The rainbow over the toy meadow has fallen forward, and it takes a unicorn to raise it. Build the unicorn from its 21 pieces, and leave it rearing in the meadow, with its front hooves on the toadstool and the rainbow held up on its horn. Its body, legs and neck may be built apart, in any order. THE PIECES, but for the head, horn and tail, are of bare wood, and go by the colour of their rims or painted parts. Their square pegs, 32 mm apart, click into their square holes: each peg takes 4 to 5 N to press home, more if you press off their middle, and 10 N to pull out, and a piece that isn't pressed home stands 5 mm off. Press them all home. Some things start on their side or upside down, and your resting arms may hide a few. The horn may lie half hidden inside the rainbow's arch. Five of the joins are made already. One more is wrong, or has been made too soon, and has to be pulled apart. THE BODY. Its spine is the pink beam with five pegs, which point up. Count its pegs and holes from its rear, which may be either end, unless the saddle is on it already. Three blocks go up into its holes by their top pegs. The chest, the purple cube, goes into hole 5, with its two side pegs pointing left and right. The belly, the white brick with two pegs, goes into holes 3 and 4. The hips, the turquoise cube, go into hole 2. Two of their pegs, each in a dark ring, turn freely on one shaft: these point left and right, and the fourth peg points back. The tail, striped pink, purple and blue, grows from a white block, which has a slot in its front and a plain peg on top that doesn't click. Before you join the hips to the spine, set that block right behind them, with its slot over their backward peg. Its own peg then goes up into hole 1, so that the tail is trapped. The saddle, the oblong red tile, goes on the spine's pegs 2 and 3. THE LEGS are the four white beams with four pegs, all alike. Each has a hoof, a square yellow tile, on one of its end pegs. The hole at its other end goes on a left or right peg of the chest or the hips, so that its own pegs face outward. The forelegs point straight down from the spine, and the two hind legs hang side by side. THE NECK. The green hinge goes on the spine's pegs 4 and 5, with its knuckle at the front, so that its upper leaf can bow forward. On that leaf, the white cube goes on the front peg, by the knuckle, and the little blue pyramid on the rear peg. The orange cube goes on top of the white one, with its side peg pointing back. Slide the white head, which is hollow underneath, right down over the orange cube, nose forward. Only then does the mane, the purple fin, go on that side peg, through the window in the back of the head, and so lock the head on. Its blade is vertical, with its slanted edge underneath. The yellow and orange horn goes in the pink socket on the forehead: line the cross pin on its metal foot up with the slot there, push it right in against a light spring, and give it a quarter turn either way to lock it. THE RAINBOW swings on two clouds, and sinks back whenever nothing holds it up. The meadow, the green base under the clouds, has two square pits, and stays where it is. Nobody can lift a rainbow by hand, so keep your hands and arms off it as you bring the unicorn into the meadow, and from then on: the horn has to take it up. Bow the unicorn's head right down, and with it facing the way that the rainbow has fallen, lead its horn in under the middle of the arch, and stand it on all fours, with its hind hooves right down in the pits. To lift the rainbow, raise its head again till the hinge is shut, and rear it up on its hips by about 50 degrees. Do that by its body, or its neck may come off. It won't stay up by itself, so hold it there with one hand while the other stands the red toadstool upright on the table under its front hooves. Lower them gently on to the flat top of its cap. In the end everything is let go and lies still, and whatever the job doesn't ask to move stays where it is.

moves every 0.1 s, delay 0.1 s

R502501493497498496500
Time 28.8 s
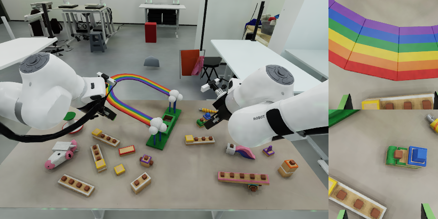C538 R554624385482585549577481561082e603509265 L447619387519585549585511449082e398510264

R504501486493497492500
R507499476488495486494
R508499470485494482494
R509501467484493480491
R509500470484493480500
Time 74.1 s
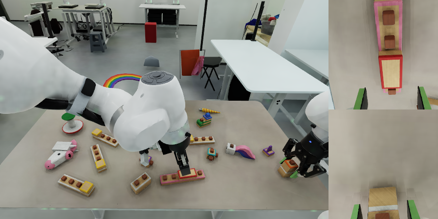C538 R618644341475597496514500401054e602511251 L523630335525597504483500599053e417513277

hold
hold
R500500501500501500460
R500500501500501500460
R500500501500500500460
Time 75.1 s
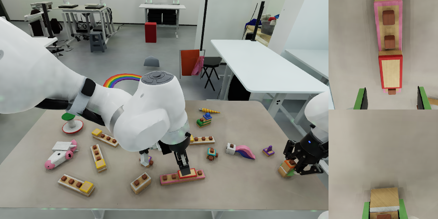C538 R617644341475597496513500401032e602511251 L523630335525597504483500599053e417513277

R489466509500498500490
R479463517500497500490
R463472531499495500490
R456482538499494500490
R453492543499493500490
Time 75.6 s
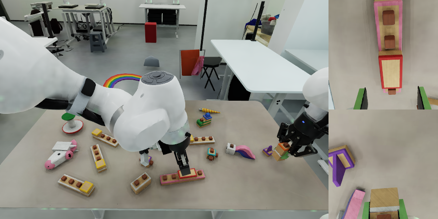C538 R609630349475597496518501402032e601513245 L523630335525597504483500599053e417513277

R454493544500494500490
R455495542500494500490
R453497542500493500490
R453500543499493500490
R454500543499494500490
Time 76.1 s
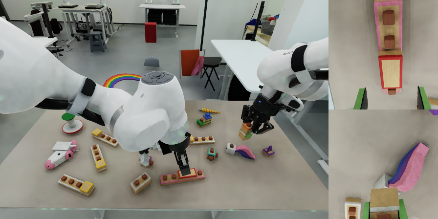C538 R582627373476597492532500405032e602510269 L523630335525597504483500599053e417513277

R454499543500494500490
R454498542500494500490
R455499543500493500490
R455500543499493500490
R471504528499496499490
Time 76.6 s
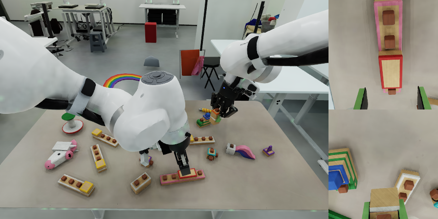C538 R557627395476597490543501410032e599514292 L523630335525597504483500599053e417513277

R488508512
R502505500
hold
hold
hold
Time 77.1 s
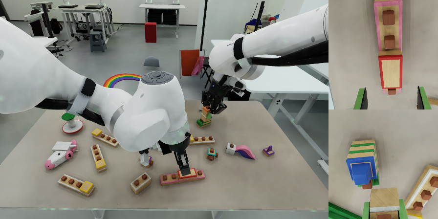C538 R552630400478597488545500411032e597517301 L523630335525597504483500599053e417513277

hold
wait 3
R495502511
R490503521
R491504519
R497504507
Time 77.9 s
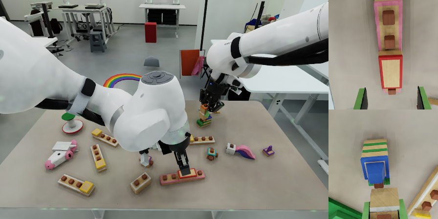C538 R549630405477597489545500411032e597519304 L523630335525597504483500599053e417513277

R501502499
R500502499
R500504500
R499504501
R499505502
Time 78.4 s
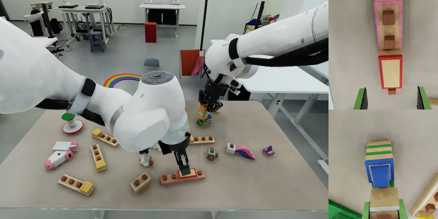C538 R549631405478597488545499411032e596520306 L523630335525597504483500599053e417513277

R499507502
R500505502
R501503502
hold
hold
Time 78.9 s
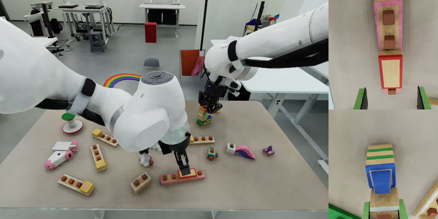C538 R550633405478597488545500411032e596520307 L523630335525597504483500599053e417513277

R500503501
R500505501
R500506501
R500506501
R500505500
R500505500
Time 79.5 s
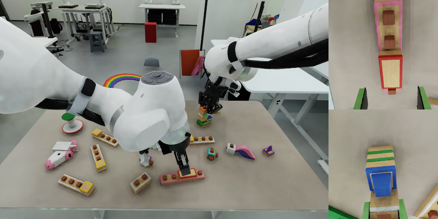C538 R550634406478597488545500411032e596520307 L523630335525597504483500599053e417513277

R499502501
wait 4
R500503499
R500506498499500501490
R501507497
R501509495498499500490
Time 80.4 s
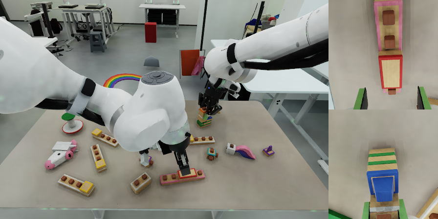C538 R550636405477597488545500411032e596521308 L523630335525597504483500599053e417513277

R501510495
R502510495498500500490
R502510495
R502510495
R501510495
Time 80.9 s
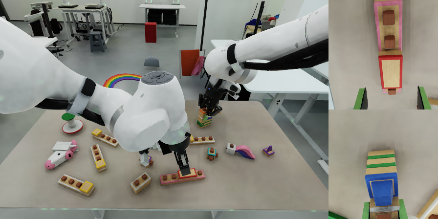C538 R550637405476596487545499411032e596521308 L523630335525597504483500599053e417513277

R501510495
R501505498500500500490
R500500502
hold
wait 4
R500500500501500500522
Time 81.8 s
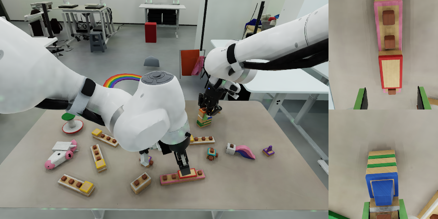C538 R550636406476596487545499411032e596521309 L523630335525597504483500599053e417513277

R500500500501500500522
R500500500501500500522
R500499499500500500515
R502489501500500500505
R505480502
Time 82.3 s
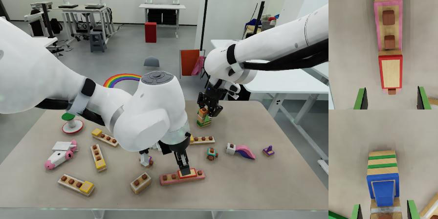C538 R550636406476596488545500411054e596521308 L523630335525597504483500599053e417513277

R508466503
R510461504
R506476502
R502494500
R499506500
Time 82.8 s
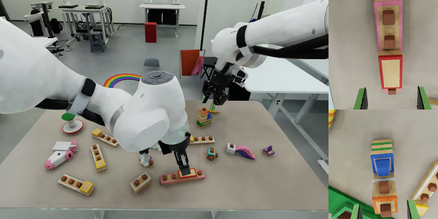C538 R553622407476596488545500411054e598518304 L523630335525597504483500599053e417513277

R499502502
R499498501
hold
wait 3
R505492491500505498500
R509484483500510497500
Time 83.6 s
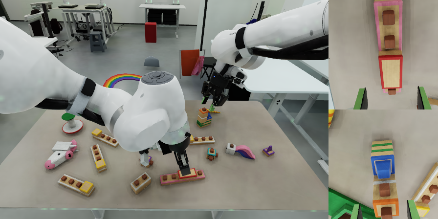C538 R553623407476596488545500411054e598519304 L523630335525597504483500599053e417513277

R518476465501517494500
R523475454501523492500
R528487446502525490500
R528497446501525491500
R527517450501526491500
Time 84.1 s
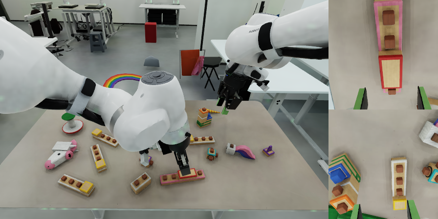C538 R562612390485599495512497401054e599511280 L523630335525597504483500599053e417513277

R525526454501526491500
R520538462502523491500
R517542469502520492500
R509533486501511495500
R503520497501503498500
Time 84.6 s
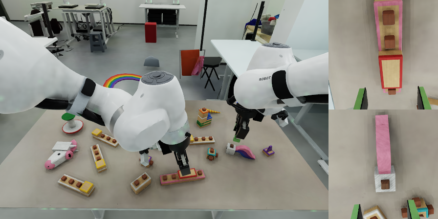C538 R575629366500600499467499406054e599510260 L523630335525597504483500599053e417513277

R500505503
R501502501
hold
hold
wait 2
R501517500
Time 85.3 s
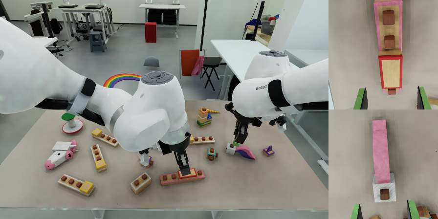C538 R575631366501600500465500406054e598510263 L523630335525597504483500599053e417513277

R501533500
R500538502
R499529503
R499515502
R500511500
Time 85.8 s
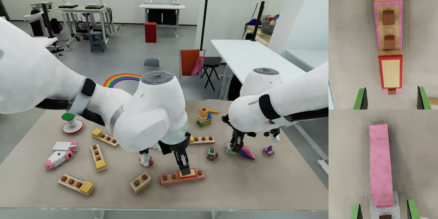C538 R575645366501600500465500406054e598510272 L523630335525597504483500599053e417513277

R500505501
hold
hold
hold
hold
R500500500499501500460
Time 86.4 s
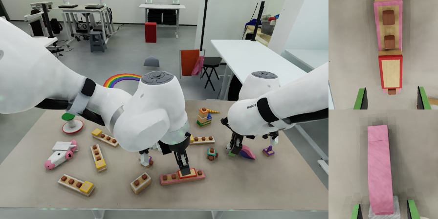C538 R575647366501600500465500406054e598510274 L523630335525597504483500599053e417513277

R500500500499501500460
R500500500500500500460
R500500500500500500460
R500500500500500500467
R500500499500500500468
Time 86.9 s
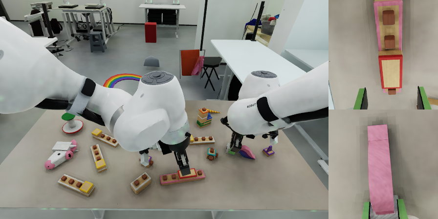C538 R575647366501600500465500406032e598510274 L523630335525597504483500599053e417513277

R499481500500500500468
R498462500
R479454503500496501490
R461463506499492501490
R455484509499492501490
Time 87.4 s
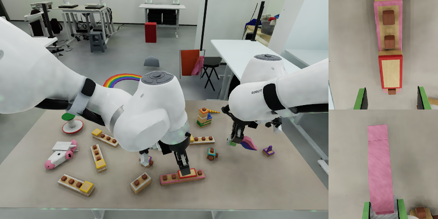C538 R573634367501600501467501406032e598510264 L523630335525597504483500599053e417513277

R464493510499494500490
R483499505500497500490
R494499502
R502498500
hold
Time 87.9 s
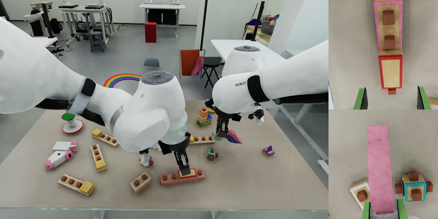C538 R558630370500600500476500403032e597510268 L523630335525597504483500599053e417513277

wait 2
R505501480499500499490
R511503461499501499490
R510513463
R505523479
R500521497
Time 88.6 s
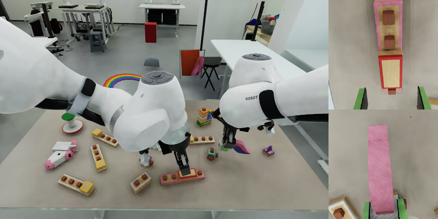C538 R562631358502600499475500403032e598510258 L523630335525597504483500599053e417513277

R499510502
R499499502
R499501500
R499508500
R499514501
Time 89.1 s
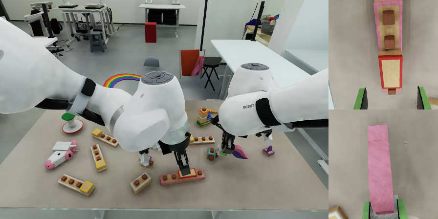C538 R562637357501600499475500403032e597510261 L523630335525597504483500599053e417513277

R500517501
R500516502
R499509502
R498504502
R499500502
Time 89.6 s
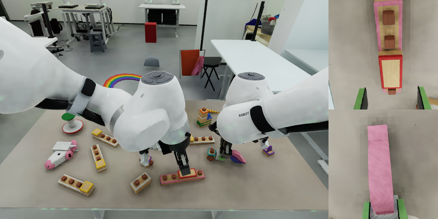C538 R561644357501600499475499403032e596510267 L523630335525597504483500599053e417513277

hold
R500503501
R500505501
R500507501
R500507501
R500504501
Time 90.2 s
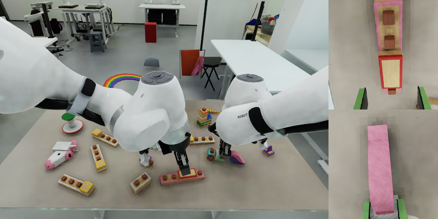C538 R561645357501600499475499403032e596510268 L523630335525597504483500599053e417513277

R499502501
hold
hold
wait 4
R500500500500501500522
R500500500500501500522
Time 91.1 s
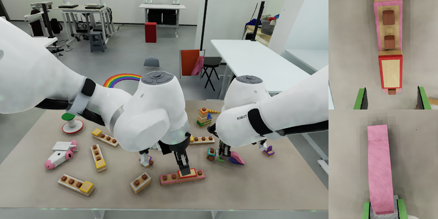C538 R561647357501600499475500403032e596510269 L523630335525597504483500599053e417513277

R500500500500500500522
R500500500500500500515
R500490500500500500505
R500480500
R501465499
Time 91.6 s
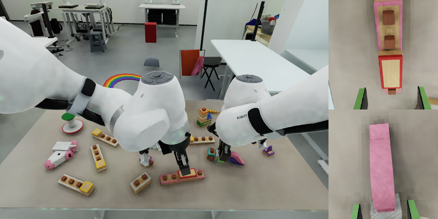C538 R561646358501600500474500403054e596510269 L523630335525597504483500599053e417513277

R500458498
R499473498
R499492497
R499505498
R499502500
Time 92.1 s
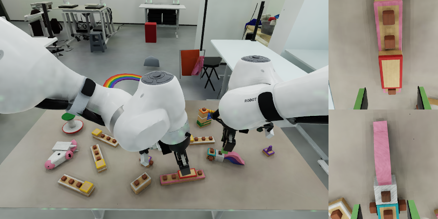C538 R561632358502600499474500403054e597510258 L523630335525597504483500599053e417513277

hold
hold
hold
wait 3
L491500504500498500500
L481500508500496500500
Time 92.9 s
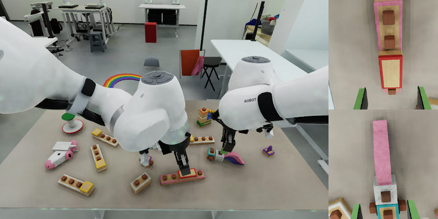C538 R561633358501600499474500403054e598510258 L522630335525597505483500599053e416513277

R489499493500496502500 L465499515500494500500
R479498487500493505500 L457498518500492499500
R462496477501489508500 L453499520500491499500
R454496472501485510500 L454499519500491500500
R448496468501484511500 L455499518500491500500
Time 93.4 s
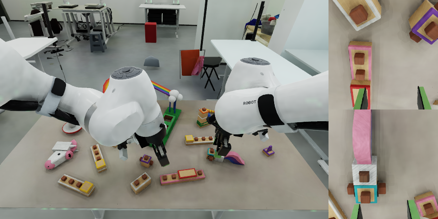C538 R550632351493600499488498401054e599511255 L503630344524597508469500595053e409511272

R450496470501484511500 L455498519500491500500
R453498473501485511500 L463499514500493500500
R454500473500486510500 L474499510500496500500
R472507485500492506500 L490499504
R488512497500498502500 L496500501
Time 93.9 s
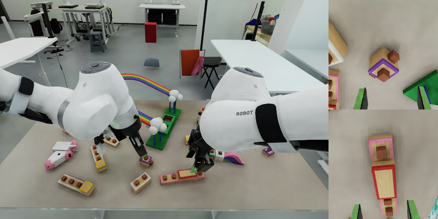C538 R525630335476597496515500401054e603511253 L485630352523597511458500591053e403510266

R499509504
R498503501
R498499500
hold
hold
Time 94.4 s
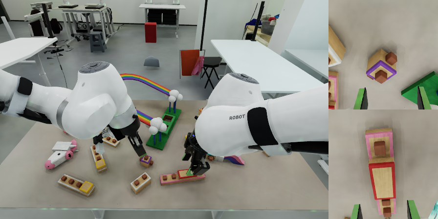C538 R524633335475597496516500401054e602510256 L485630352523597511458500591053e403510266

hold
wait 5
R496515500
R493530499
R491535499
R492527500
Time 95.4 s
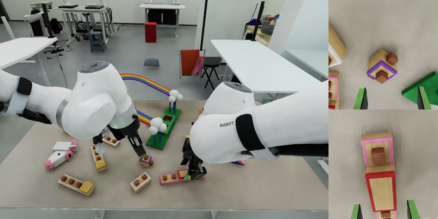C538 R522641335476597495516499401054e599510261 L485630352523597511458500591053e403510266

R494514500
R496511499
R499505500
hold
hold
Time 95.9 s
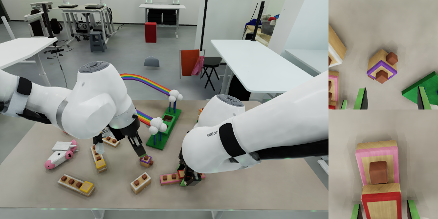C538 R520648335475597496516500401054e594510269 L485630352523597511458500591053e403510266

hold
hold
R500499499500499500460 L476490501500494500500
R500500499500499500460 L452480503500489500500
R500500500500500500460 L435472503501487500500
R500500500500500500460 L440474502500488500500
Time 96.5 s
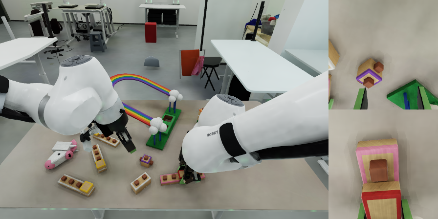C538 R520647335475597496517500401041e594510269 L475626353522597513450500587053e399510259

R500500500500500500468 L444478504500488500500
R500500500500500500468 L442477505500488501500
R500490500500500500468 L466486501500493501500
R500479500 L490496499e505503489
R488467492500493500490 L506504501e508498503
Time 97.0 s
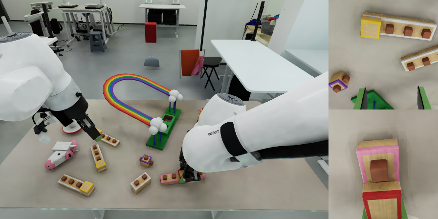C538 R520645335475597496517500401032e595510268 L447614354519597517434500575053e390516237

R476465485500486500490 L502502503
R459475477499479500490 L500499502
R452486473499474499490
R447492471499472499490
R446491472500472499490
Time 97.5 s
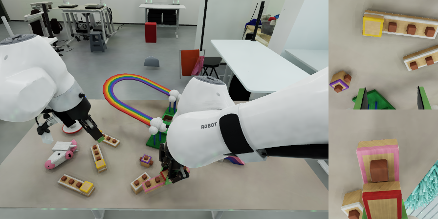C538 R505633325477597488545500411032e597510263 L448615354519597517434500575053e391515238

R466497483500482500490
R485506494500493500490 Le506500497
R500508502 Le506500497
R499502501
R499498500
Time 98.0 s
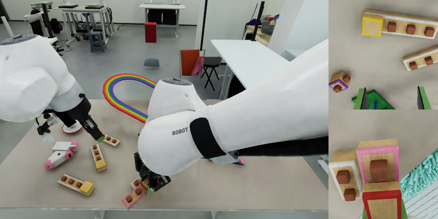C538 R490633317481597482568500426032e590511271 L448615355519597517434500575053e393515237

hold
hold
hold
R497501513
R494502526
R491503534
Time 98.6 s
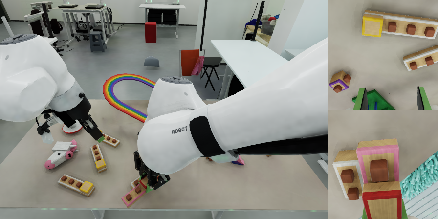C538 R490633320481597483568501426032e590511272 L448615355519597517434500575053e393515237

R491504532
R494504516
R498506504
R500506498
R499504500
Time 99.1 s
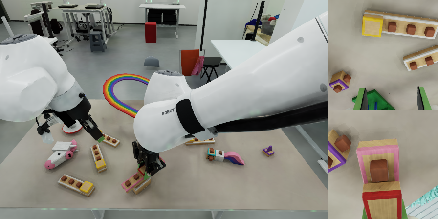C538 R487635329482597483568500426032e585513281 L448615355519597517434500575053e393515237

R498504500
R498504500
R499505501
R499505501
R500506501
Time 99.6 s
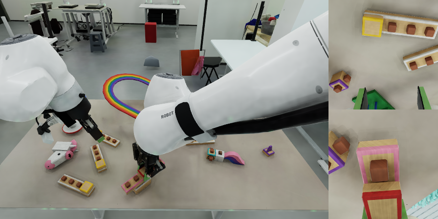C538 R487636329481597483568500426032e585513282 L448615355519597517434500575053e393515237

R500506500
R500505500
R499502501
hold
hold
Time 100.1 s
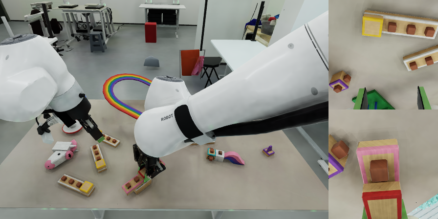C538 R487638330481597483568500426032e584514283 L448615355519597517434500575053e393515237

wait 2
R500504499499499499490
R502507497
R503509496
R504510495498499499490
R506511494
R506513494498499498490
R506513494498500498490
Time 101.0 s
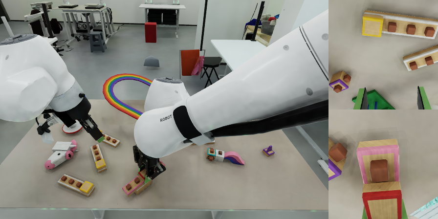C538 R488640329482597482569499427032e584514283 L448615355519597517434500575053e393515237

R506513494498500497490
R506513494498500498490
R506513494
R504509496
R502506498500500499490
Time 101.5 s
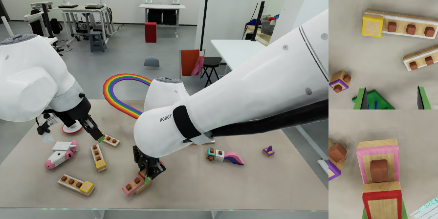C538 R488640329482597481568498427032e584514284 L448615355519597517434500575053e393515237

R500503500500500500490
R498500501501500501490
R498500501
hold
hold
hold
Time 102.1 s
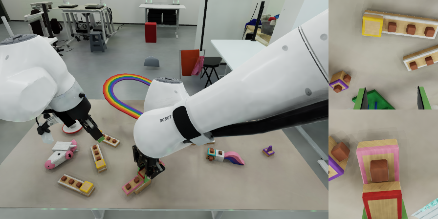C538 R487640330482597482569500427032e584514283 L448615355519597517434500575053e393515237

R500491499
R500481499
R511469506500506500490
R522465512500513500490
R540479522500521499490
R547492524500527499490
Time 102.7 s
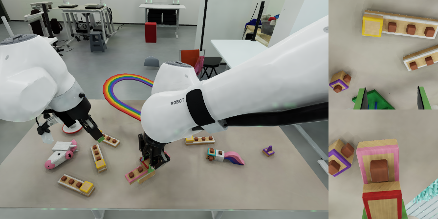C538 R491629333480597484561500421032e589512277 L448615355519597517434500575053e393515237

R551500528500528500490
R550497528500528501490
R549495527500528500490
R549496527501528500490
R549497527501528500490
